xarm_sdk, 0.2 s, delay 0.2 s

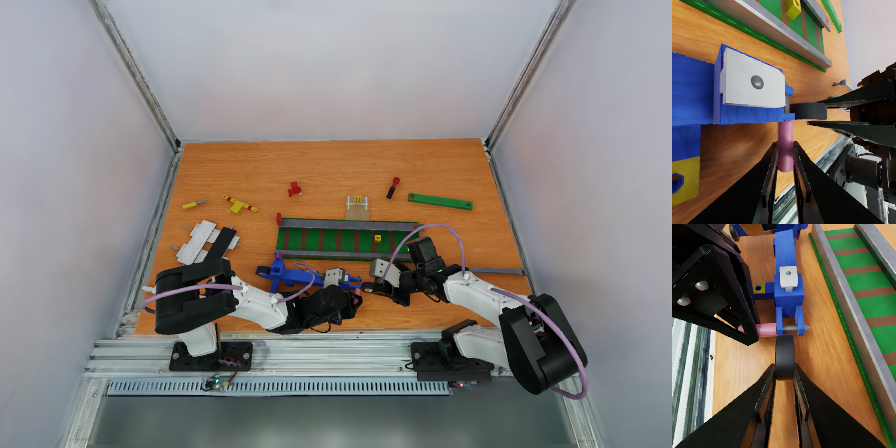R 170 -123 42, 12 69 -71, 98 -18 -1, 16. L 138 -63 37, 41 -67 -62, -15 -72 68, 14. Camera -173 -9 944, 52 0 -85, 0 -100 0
right.set_servo_cartesian([170.5, -122.8, 42.5, -179.5, -44.7, 79.4])
right.set_gripper_position(144)
left.set_servo_cartesian([138.3, -63.2, 36.9, 132.5, -23.2, 11.8])
left.set_gripper_position(124)

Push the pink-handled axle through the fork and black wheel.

right.set_servo_cartesian([169.9, -122.3, 42.7, -179.2, -44.8, 79.3])
right.set_gripper_position(0)
left.set_servo_cartesian([124.1, -60.1, 37.3, 132.5, -23.2, 11.5])
left.set_gripper_position(31)
